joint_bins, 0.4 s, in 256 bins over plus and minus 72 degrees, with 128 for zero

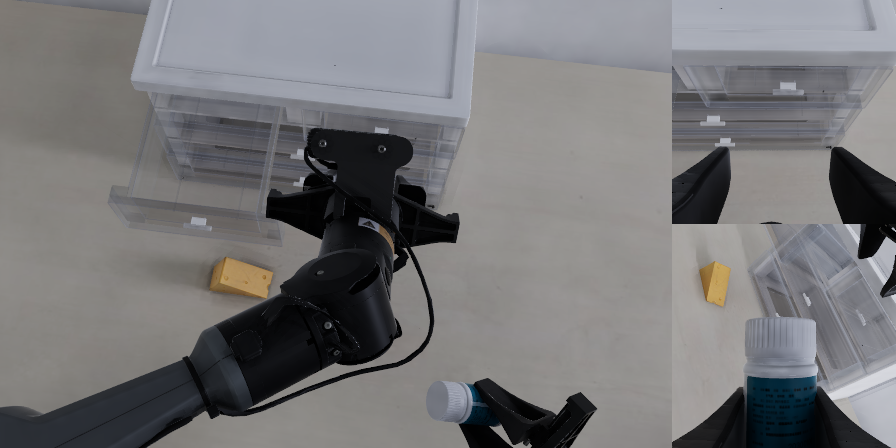R joints 9 55 -4 -47 -38 -17, 209 -132 179, 69 67 -29, 62 -33 72, 31. L joints -56 108 -94 43 58 -68, 388 -2 248, 73 1 -69, 0 -100 -1, 53. Camera 99 -13 882, 36 5 -93, 14 -99 0

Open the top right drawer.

128 128 128 128 128 128 52 135 141 115 125 125 134 141
